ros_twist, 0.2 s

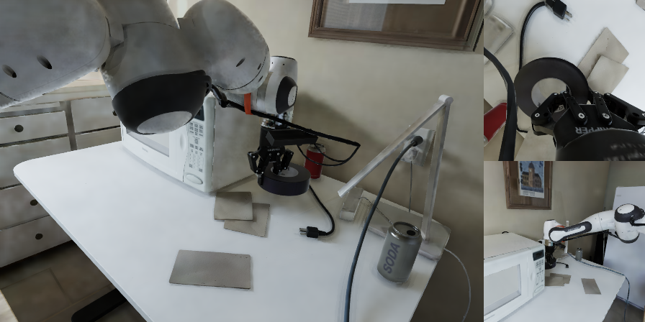R 743 -42 77, -1 0 -100, -91 42 1, 44. Camera 58 -508 479, 71 59 -39, 66 -75 7

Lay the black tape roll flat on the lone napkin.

twist: {linear: {x: 0.001, y: -0.002, z: 0.001}, angular: {x: 0.00, y: 0.00, z: 0.00}}
gripper: {position: 0.004}
